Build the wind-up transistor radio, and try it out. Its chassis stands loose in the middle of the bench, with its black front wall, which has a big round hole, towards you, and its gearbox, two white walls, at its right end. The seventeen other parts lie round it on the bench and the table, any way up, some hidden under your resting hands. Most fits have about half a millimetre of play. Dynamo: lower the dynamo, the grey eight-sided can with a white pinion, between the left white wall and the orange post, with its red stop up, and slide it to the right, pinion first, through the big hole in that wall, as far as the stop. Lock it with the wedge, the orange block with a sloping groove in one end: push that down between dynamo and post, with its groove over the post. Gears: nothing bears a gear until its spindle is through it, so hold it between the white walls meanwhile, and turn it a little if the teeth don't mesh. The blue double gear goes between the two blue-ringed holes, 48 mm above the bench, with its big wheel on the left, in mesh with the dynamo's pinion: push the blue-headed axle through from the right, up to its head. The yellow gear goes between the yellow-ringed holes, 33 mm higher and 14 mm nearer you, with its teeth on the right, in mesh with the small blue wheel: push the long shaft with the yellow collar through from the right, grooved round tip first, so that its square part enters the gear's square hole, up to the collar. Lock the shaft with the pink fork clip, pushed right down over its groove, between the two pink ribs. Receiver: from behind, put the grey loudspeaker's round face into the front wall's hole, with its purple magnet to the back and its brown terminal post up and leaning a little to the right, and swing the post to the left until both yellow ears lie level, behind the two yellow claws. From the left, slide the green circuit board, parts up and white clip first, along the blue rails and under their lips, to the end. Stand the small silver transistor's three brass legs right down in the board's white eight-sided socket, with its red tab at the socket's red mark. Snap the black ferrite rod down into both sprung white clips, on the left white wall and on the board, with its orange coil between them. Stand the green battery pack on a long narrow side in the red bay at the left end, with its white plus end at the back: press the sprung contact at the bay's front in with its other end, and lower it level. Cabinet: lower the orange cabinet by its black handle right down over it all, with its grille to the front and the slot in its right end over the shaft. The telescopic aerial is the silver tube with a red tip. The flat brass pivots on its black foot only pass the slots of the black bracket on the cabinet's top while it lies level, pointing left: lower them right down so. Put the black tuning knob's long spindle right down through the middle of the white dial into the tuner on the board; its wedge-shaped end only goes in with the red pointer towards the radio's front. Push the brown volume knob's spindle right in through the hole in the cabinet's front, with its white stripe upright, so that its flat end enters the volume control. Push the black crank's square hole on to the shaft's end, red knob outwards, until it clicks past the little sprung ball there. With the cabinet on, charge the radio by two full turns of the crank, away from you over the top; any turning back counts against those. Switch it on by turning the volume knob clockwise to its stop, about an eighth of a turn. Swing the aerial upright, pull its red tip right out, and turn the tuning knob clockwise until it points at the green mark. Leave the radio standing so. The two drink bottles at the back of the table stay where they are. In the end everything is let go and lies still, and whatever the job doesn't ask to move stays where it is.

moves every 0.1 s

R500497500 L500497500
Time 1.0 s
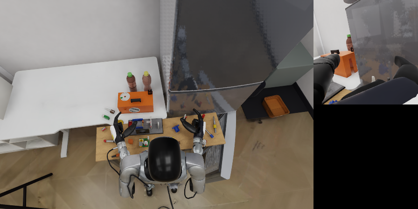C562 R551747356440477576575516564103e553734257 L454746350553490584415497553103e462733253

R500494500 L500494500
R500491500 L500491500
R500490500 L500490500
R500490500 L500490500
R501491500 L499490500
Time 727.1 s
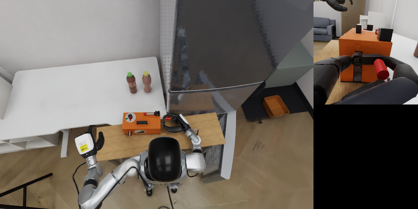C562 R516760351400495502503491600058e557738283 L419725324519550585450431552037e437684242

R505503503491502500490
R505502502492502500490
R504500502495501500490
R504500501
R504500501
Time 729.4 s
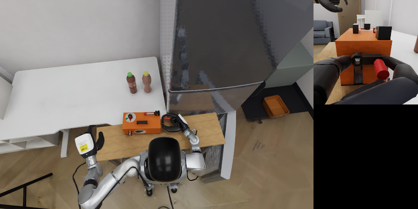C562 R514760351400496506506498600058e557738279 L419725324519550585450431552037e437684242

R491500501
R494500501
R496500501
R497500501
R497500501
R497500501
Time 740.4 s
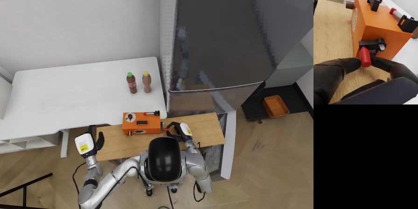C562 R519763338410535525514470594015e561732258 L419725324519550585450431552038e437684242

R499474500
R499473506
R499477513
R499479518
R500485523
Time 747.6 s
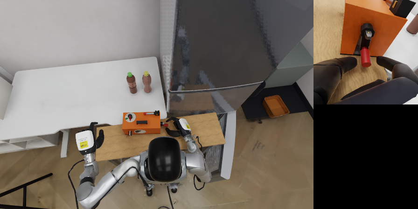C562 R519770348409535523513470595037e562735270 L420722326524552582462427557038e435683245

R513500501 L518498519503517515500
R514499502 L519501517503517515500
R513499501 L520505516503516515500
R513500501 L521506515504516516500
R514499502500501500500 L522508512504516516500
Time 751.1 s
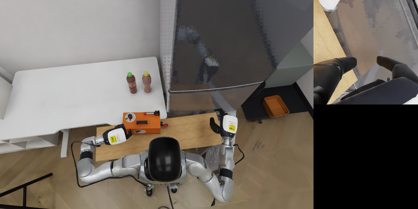C562 R584726347461552576533431564037e575715249 L452746330531579553594467494038e426695268

R500497500 L504507497502509509500e499489510
R501498499 L503507500502507508500e499489511
R504497499 L503507503502505507500
R506497499 L503505504502504504500
R507497499 L503504500500503502500
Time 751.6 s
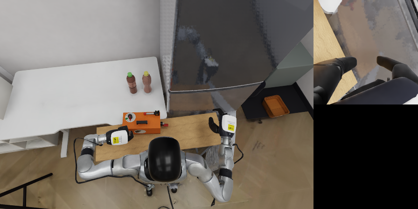C562 R583726348460551576533431564037e575715249 L453749330527581551596478484039e425693271

R507497499 L502503497e500494505
R507498499 L502503495498500499500e500492504
R505498499 L504501496498499497500
R504499499 L504499499499498497500
R502500500 L503497502
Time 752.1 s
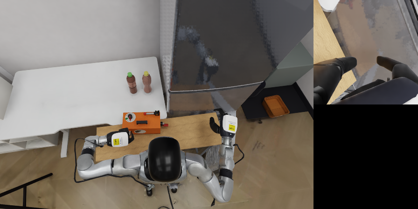C562 R584725347461552576532430564037e575715249 L454752327528583548596477484039e425692272

L502497503
L501496505
L501496504
L501496504
L500497503
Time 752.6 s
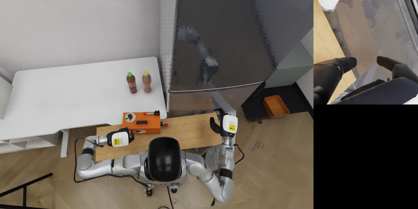C562 R584725347462552576532430564038e575715249 L454751327528583549596476484039e425692272

L500498502
hold
hold
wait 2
L501507502
L502512503
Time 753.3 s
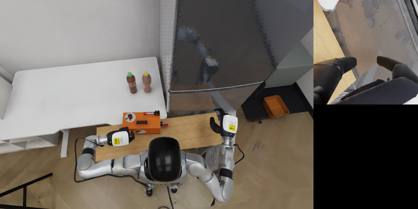C562 R584725348462552577532430564038e575715249 L454751328529582550596476484039e425692272

L501515501
L499516498
L499514499
L500513499e500504507
L499511499499501501500e500501508
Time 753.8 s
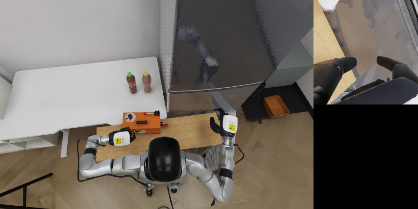C562 R584725348462552577532430564038e575715249 L455756330529582550596476483039e425697273

L499511498
L499511498
L500510498
L500507498
L500504498
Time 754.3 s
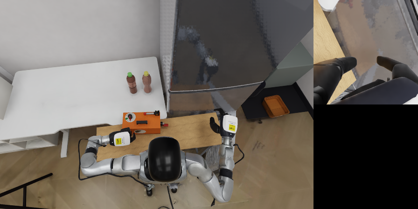C562 R584725348462552576532430564038e575715249 L455759330529582550596476484039e426699275

L500502498
L500502498
L501502498
L501502498
L501501498
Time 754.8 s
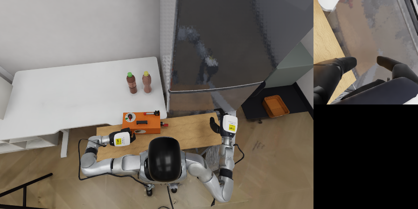C562 R584725348462552576532430564038e575715249 L455759330529582549596476484039e426699275

Le500496503
L500500499499500500460
L500500500499499499460e500498501
L500500501500498499484
L499500501500499500484
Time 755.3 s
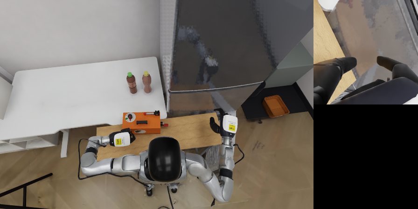C562 R584725348462552576532430564038e575715249 L455759329529582549596476484023e426699275

L500499501500500500484
hold
hold
hold
L500500501501500504490
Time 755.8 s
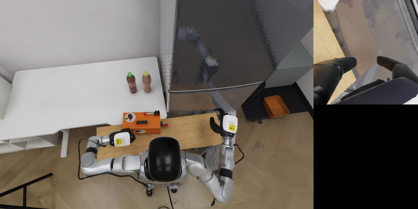C562 R584725348462552576532430564038e575715249 L455759329529583548596476484023e426697275

L500500501501500508490
L500500501501500515490
L500500502500499520490
L500500503501499523490
L500501503501499523490
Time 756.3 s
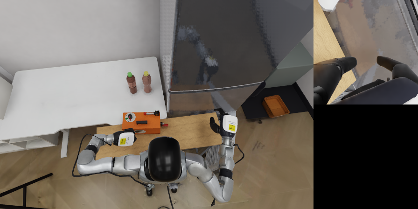C562 R584725348462552576532430564038e575715249 L455759329508587548599501483023e426687276

L500501504501499523490
L499501504501499523490
L499501503501499524490
L498501503502499524490
L498500504502499525490
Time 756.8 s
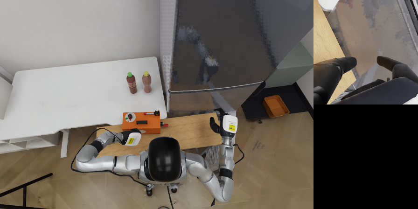C562 R584725348462552576532430564038e575715249 L456758330478585547593533484023e427680278

L497499505503499525490
L496499504502499524490
L495499503502500523490
L495499502501500521490
L496499501501500518490
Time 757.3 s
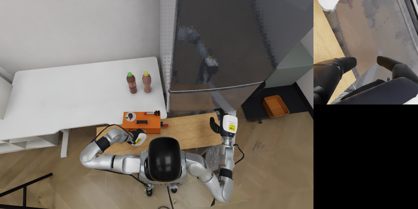C562 R584725348462552576532430564038e575715249 L457758331452574548578561484023e426693284

L497499500501500515490
L498499501501499512490
L498500501501499511490
L498500502501499510490
L500500500500500500490
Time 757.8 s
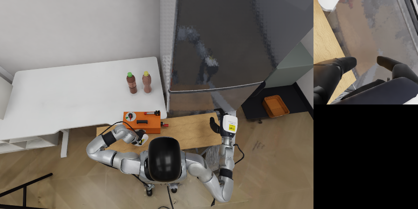C562 R584725348462552576532430564038e575715249 L457757331441565548567572484023e429698293

L500500500500500500490
L500498503
L500499503501502503490
L501500502
L501500502
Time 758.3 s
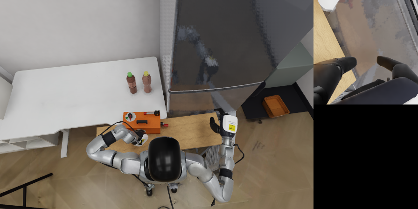C562 R584725348462552576532430564038e575715249 L457757330441566547567572484023e429698293

L500500503
L501500502
L500500503501500500537
L499500502501500500537
L500500502501500500524
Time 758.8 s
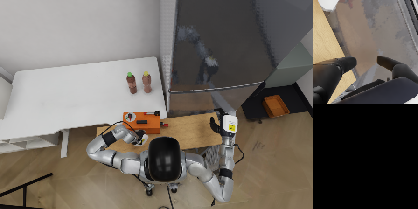C562 R584725348462552576532430564038e575715249 L457757330441566548567572484043e429698293

L499500502501500500507
L500500492500500500505
L499500482500500500505
L501500475499500500505
L503501473499500499505
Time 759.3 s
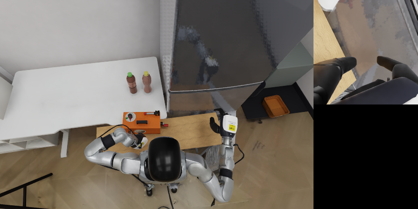C562 R584725348462552576532430564038e575715249 L457757325441565547567573484045e427697290

L504501479499500498500
L503500483500499497500
L504499489501498497500
L503499490501497497500e498500489
L506495488500494493500e497493485
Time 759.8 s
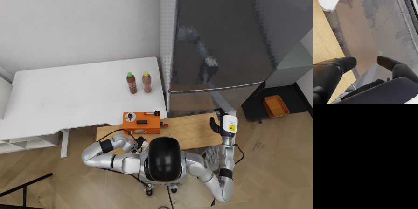C562 R584725348462552576532430564038e575715249 L457758318441567545570570486045e426694285

L506490487501490491500
L512482494502486487500
L518477502502484484500
L518472513503483484500
L520472516502482483500
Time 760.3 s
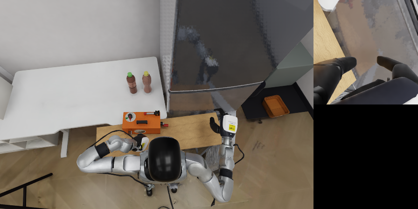C562 R584725348462552576532430564038e575715249 L461750318445576535582557505045e425688278

L521474519500481482500
L518474522499480483500
L516476523498480483500
L514480520495479482500
L512482521494480482500
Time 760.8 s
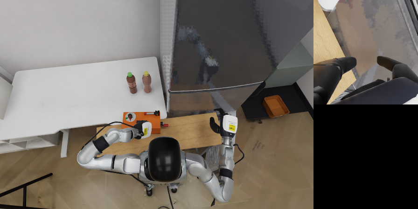C562 R584725348462552576532430564038e575715249 L469737329457587525589536529045e426686283

L511481523494480483500
L509482524494480483500
L508482525494480483500
L506483526494481483500
L506483527495481483500
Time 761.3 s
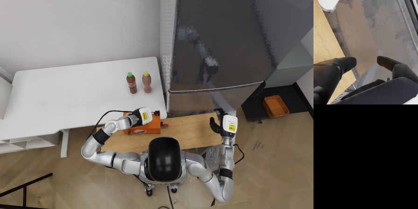C562 R584725348462552576532430564038e575715249 L473729340475596511585517550045e427690291

L505484526494482483500
L505485526495482483500
L504486525494482483500
L503488525494482484500
L503490524494483483500
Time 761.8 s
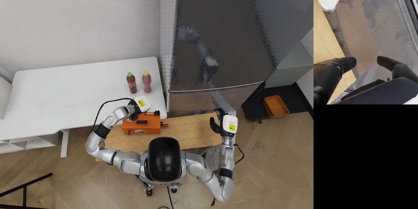C562 R584725348462552576532430564038e575715249 L476726350497600498572504569045e429693296

L503492523494484483500
L503494521494484483500
L504496521494485482500
L505499519494485482500
L505503518493486482500
